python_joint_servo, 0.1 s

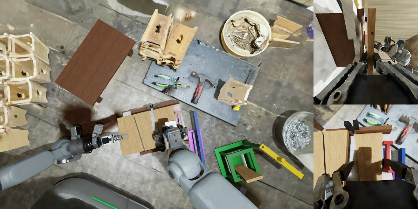R joints 7 48 -87 100 96 -24 28, 420 -97 152, 29 23 -93, 62 -78 0, 95. L joints 69 -55 19 -63 -101 12 58, 312 59 148, 59 -81 1, 0 1 100, 12. Camera 423 -39 1003, 8 4 -100, 41 -91 0
right.servo_j([0.121, 0.843, -1.522, 1.750, 1.675, -0.416, 0.493])
right.gripper.move(0.095)
left.servo_j([1.203, -0.963, 0.340, -1.106, -1.756, 0.209, 1.008])
left.gripper.move(0.012)

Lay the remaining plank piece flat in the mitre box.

right.gripper.move(0.096)
left.servo_j([1.178, -0.996, 0.352, -1.032, -1.742, 0.214, 1.037])
left.gripper.move(0.000)
